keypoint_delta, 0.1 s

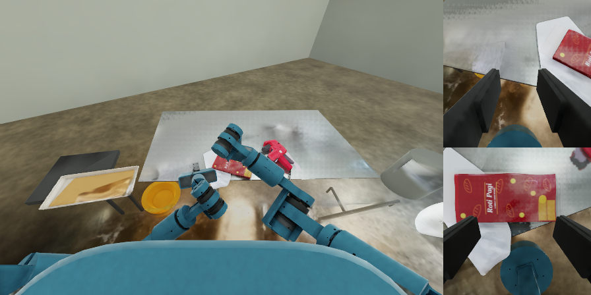R 81 577 492, 12 92 36, 95 0 -32, 72. L -109 594 426, -18 71 69, 97 -1 26, 35. Base. Head 0 45. Camera 709, 1 70 71, 100 -1 0

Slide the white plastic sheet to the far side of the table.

R500500500500500500500500500 B510500496 E500499
